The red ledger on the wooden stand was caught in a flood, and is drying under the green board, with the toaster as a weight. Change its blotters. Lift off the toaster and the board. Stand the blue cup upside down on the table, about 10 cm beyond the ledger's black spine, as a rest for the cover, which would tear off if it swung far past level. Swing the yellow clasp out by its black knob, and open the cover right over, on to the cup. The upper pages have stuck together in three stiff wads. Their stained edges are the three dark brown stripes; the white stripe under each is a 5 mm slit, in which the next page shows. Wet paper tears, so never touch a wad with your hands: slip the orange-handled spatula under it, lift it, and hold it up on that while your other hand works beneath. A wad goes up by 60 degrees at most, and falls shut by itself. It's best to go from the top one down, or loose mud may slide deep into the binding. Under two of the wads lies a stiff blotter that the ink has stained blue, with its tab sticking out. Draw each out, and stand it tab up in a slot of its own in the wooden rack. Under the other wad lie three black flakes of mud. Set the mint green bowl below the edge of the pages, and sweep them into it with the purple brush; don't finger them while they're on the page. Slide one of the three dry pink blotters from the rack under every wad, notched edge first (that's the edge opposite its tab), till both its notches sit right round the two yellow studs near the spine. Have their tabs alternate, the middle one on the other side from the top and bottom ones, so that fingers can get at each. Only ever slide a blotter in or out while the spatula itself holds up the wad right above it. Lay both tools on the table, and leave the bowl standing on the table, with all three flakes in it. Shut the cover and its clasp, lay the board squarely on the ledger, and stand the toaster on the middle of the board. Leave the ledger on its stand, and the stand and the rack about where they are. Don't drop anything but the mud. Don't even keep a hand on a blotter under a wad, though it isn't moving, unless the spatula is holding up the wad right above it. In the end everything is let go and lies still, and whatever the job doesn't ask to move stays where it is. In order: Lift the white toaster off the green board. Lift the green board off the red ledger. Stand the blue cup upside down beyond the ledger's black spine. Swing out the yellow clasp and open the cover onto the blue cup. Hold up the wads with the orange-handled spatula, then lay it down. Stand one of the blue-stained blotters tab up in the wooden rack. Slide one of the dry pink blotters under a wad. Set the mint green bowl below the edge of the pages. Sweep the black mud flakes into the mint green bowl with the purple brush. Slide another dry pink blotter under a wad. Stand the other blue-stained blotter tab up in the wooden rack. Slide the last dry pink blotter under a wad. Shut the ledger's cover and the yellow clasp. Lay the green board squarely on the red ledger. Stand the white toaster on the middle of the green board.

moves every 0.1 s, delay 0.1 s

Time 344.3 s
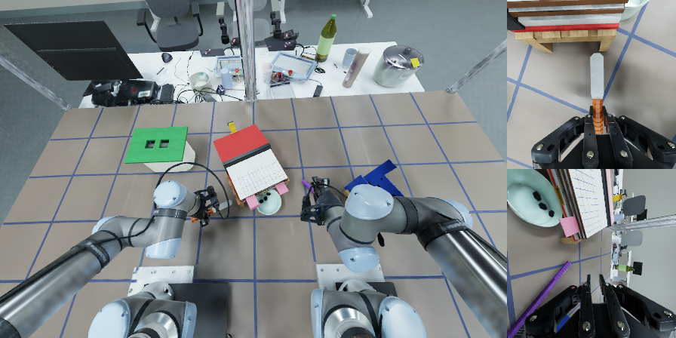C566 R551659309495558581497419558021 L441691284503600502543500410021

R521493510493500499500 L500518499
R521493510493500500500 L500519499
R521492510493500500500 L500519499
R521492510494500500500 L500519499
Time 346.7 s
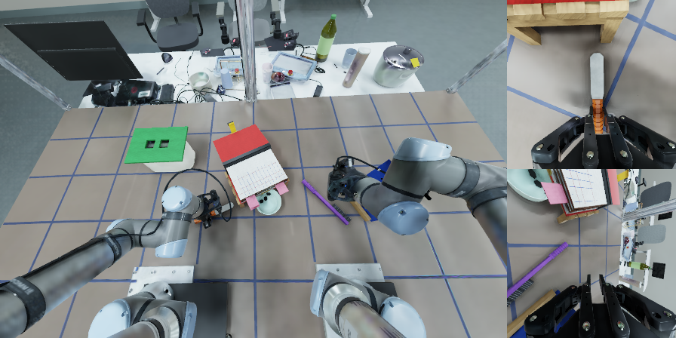C566 R569652318496573568496432573021 L441701283503600502543500410021

R504499502498499500500
R504499502
R504499502
R503499502
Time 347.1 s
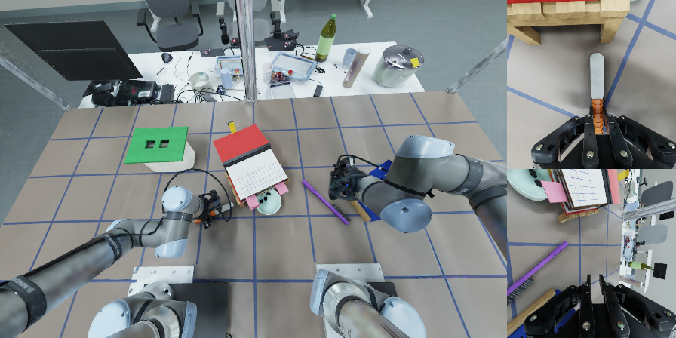C566 R570652318495574567496432574021 L441701283503600502543500410021

R502499502 L500501500
R502499502 L500502500
hold
hold
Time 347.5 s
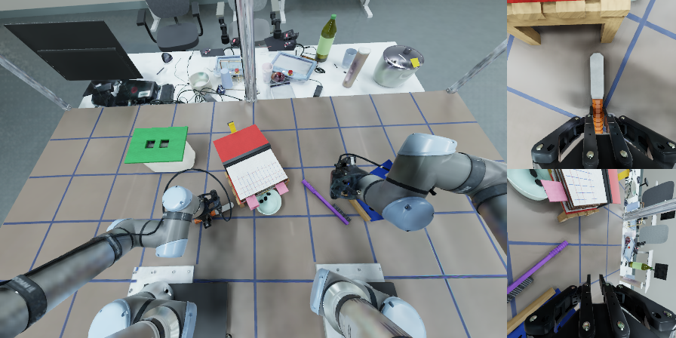C566 R571652319495574567496433574021 L441701284503600502543500410021

hold
L500501499500500499524
L500500499500500499524
L500500499500500499524
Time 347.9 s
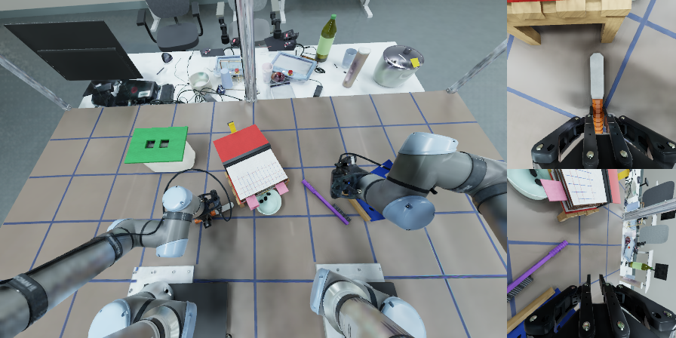C566 R571652319495574567495433574021 L441702284503600502543500410021

L500500499500500500524
L500499500500500500516
hold
hold
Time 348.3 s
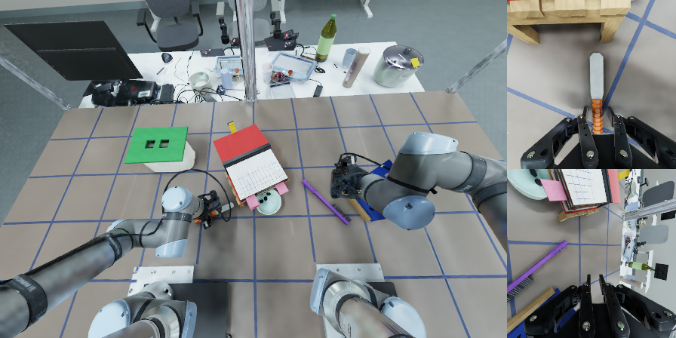C566 R571652319495574567495433574021 L441702283504600502543500410044

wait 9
L500483500
L500465500
L498452506501505501500
L496445513502509502500
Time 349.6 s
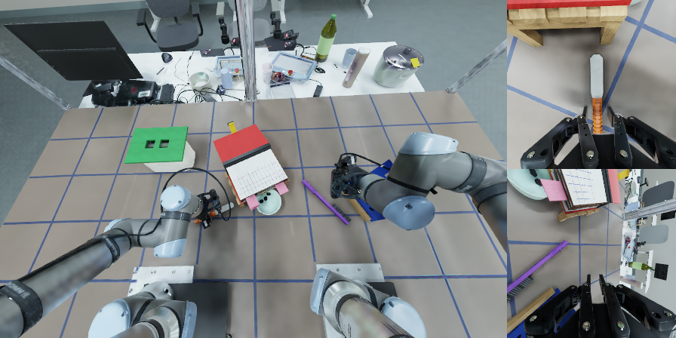C566 R571652319495574567495433574021 L441697284504600502543500410044

L493444520503515503500
L491446526504519503500
L492459522503516503500
L494472516502511502500
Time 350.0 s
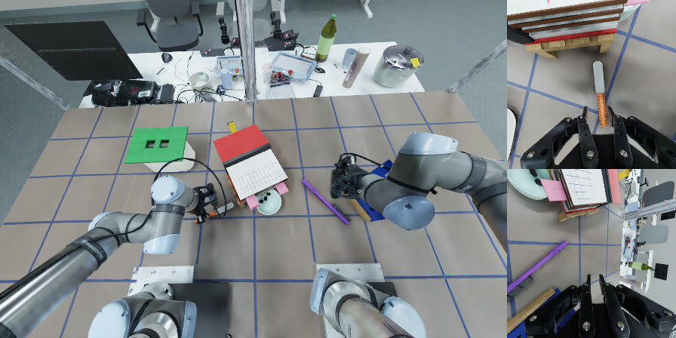C566 R571652319495574567495433574021 L439685288502600504533503406044

L496484509501507501500
L498492505500503501500
L498496502
L499498501
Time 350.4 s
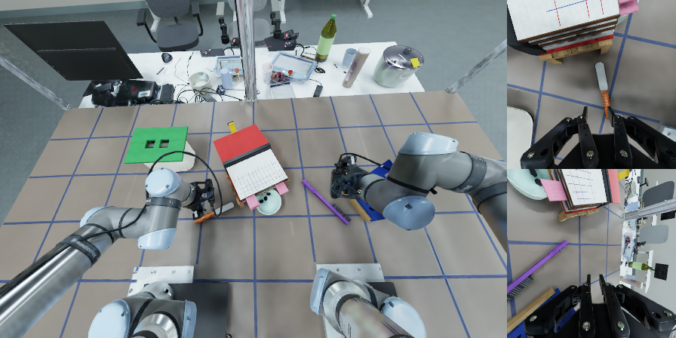C566 R571652319495574567495433574021 L438680291501600505526504404044

hold
hold
L500499503501501500500
L501496513501505501500
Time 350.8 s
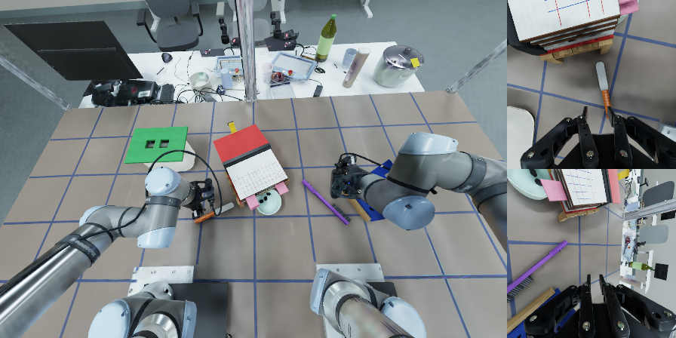C566 R571652319495574567495433574021 L438680291501600504526504403044

L503491528502511502500
L505485546503518503500
L508479564504525505500
L511474581505531507500
